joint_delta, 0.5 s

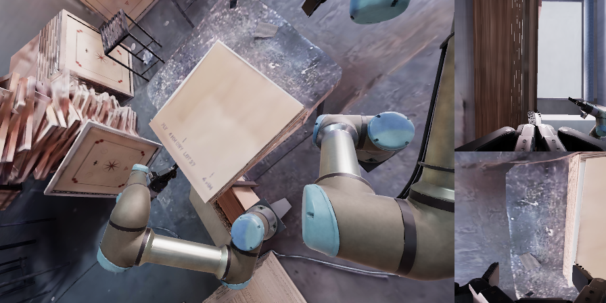R joints 44 -127 111 -95 -71 -41, 370 -344 402, 46 1 -89, 1 100 2, 88. L joints 123 -40 80 -41 -151 -90, 469 471 85, 8 -100 0, 0 0 100, 0. Camera 2 -2 909, 37 22 -90, -54 -74 -40

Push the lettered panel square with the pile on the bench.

L487487522487488499499
